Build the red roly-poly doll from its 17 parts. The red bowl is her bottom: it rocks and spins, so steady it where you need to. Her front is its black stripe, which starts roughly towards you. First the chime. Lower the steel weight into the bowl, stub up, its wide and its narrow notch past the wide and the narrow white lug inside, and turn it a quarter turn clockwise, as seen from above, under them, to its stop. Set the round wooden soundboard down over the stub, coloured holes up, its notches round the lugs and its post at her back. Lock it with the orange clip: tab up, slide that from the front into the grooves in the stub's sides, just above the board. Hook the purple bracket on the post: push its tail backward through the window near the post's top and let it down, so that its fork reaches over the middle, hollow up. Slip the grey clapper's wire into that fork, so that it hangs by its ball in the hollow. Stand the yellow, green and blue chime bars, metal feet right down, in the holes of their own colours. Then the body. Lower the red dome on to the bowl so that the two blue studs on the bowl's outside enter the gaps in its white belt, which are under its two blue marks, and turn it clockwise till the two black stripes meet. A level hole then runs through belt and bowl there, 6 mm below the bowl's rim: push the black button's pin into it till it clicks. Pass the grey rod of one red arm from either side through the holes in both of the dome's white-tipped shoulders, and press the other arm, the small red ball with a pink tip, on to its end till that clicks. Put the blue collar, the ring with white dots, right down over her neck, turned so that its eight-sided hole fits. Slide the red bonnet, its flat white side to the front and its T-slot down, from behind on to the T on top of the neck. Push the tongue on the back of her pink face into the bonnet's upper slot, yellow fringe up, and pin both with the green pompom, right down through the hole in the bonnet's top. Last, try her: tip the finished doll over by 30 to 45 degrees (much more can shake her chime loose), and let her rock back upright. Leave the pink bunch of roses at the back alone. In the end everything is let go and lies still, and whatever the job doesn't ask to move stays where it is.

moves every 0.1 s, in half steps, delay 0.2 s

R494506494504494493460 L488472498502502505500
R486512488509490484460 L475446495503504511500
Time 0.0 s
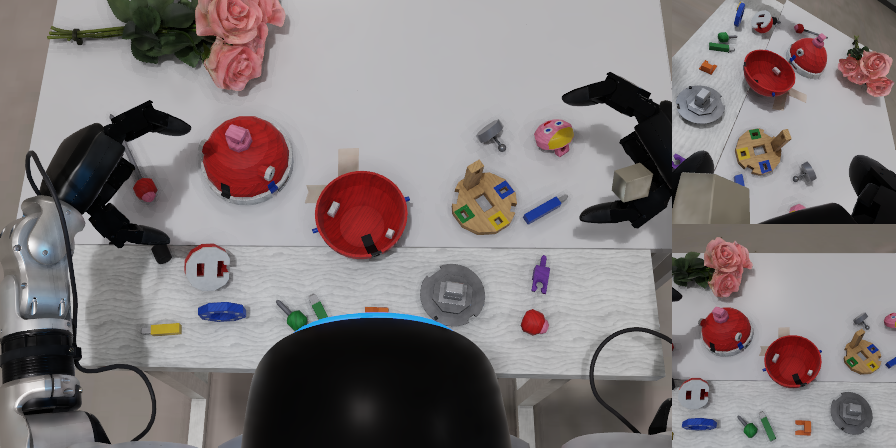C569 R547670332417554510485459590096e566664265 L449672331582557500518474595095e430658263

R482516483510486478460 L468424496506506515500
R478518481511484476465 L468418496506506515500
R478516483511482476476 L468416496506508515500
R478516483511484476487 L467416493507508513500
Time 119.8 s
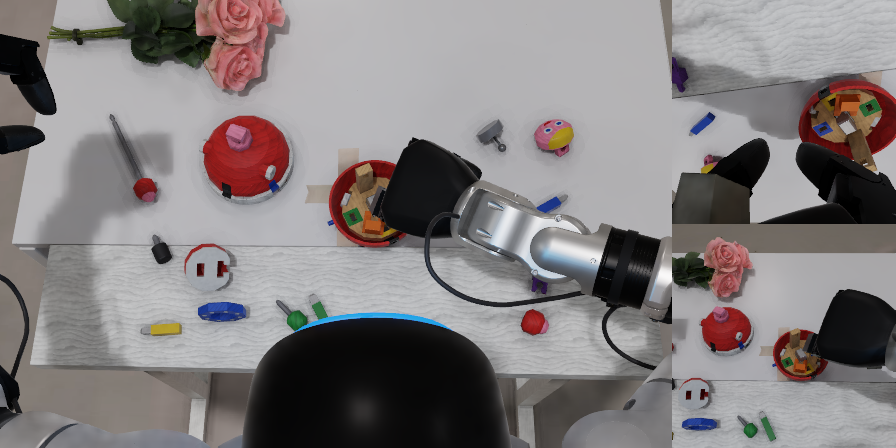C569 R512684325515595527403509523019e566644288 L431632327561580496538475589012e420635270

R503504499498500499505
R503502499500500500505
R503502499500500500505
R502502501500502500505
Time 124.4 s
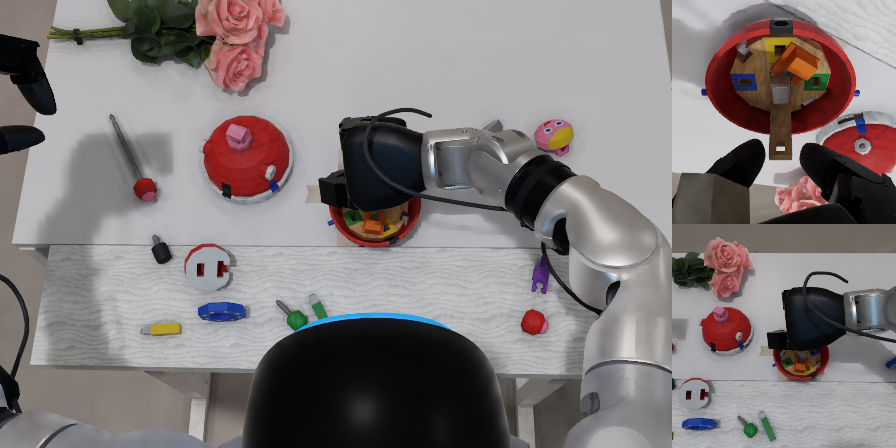C569 R495691340480586547409501460025e544644299 L431632327561580496538475589012e420635270

R504508497498500499505
R504506497498500499505
R504506497499500497505
R503504499501500498505
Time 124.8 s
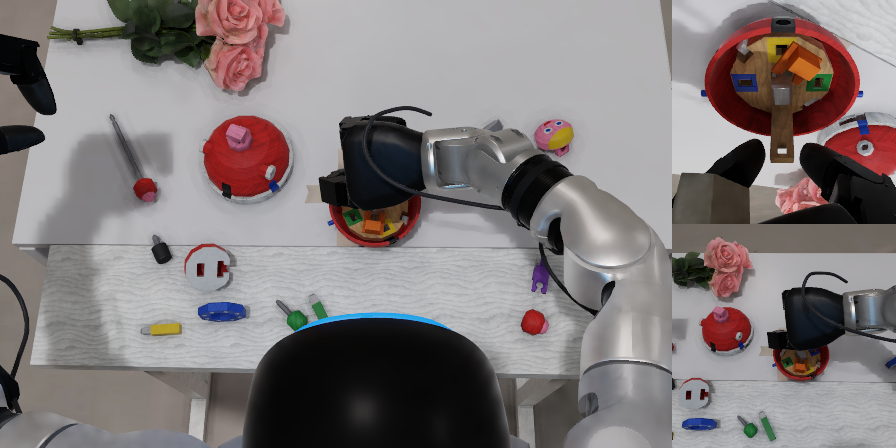C569 R495691341480586547408500460025e544645299 L431632327561580496538475589012e420635270

R503504499501500498505
R500502500500500500505
R500500500500500500505
R500500500500500500505
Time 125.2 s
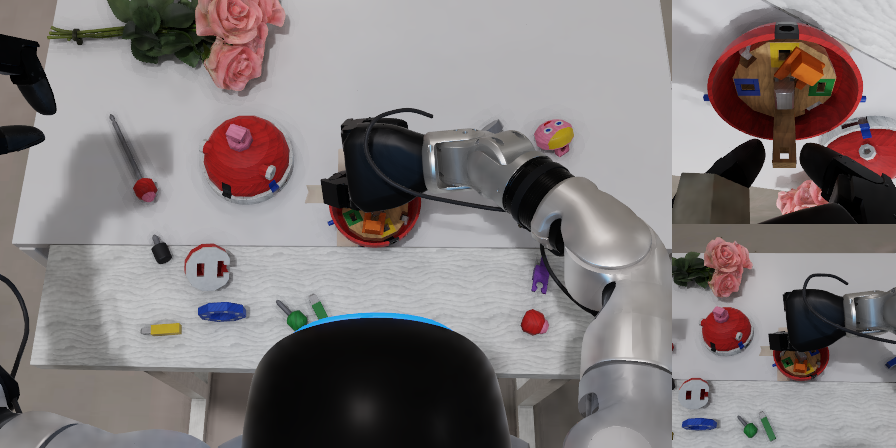C569 R496692340480586547408501460025e544645299 L431632327561580496538475589012e420635270

R500500500500500500505
R500500500500500500505
R500500500500500500472
R500500500500500500472
R500500500500500500482
R500500500500500500487
R500500500500500500487
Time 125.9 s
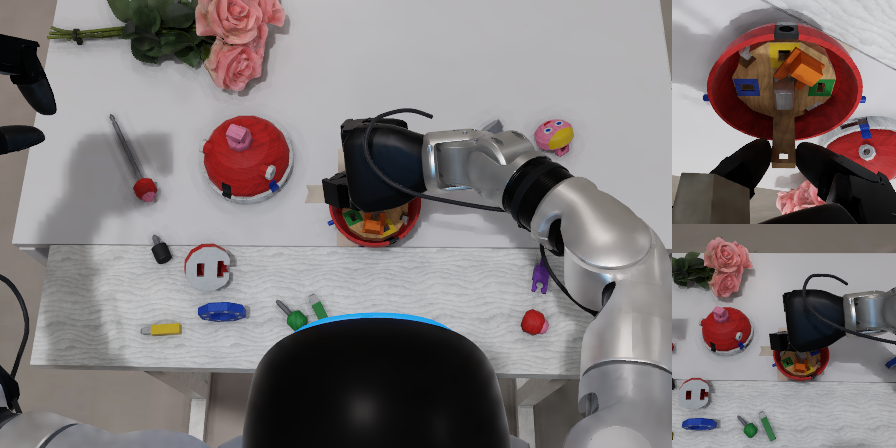C569 R496692340480586547408501460016e544645299 L431632327561580496538475589012e420635270

R500500500500500500487
R502500501500510500490
R503500502500518500490
R505498503499526502490
R505498503499528502490
R506498501499528502490
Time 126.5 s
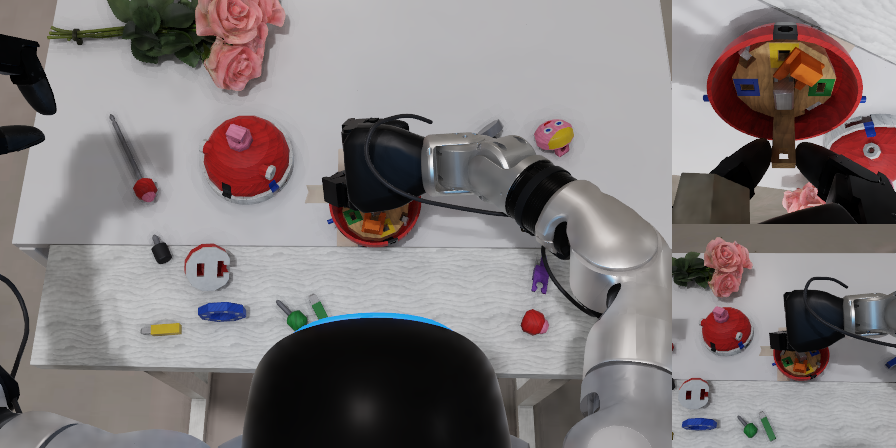C569 R496692341483586549406502465016e545645298 L431632327561580496538475589012e420635270

R506498501499528502490
R504498500499526502490
R504498500499526502490
R503498499499526502490
